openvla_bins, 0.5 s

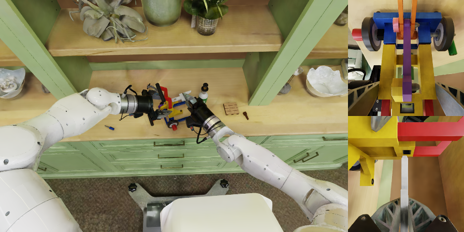R 53 -91 832, -59 -70 41, -1 -50 -87, 8. L -30 -51 830, 82 -1 58, -34 -82 47, 71. Camera 809, 0 -50 -87

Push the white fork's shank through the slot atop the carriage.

125 130 126 126 128 127 0 128 128 128 128 128 128 87
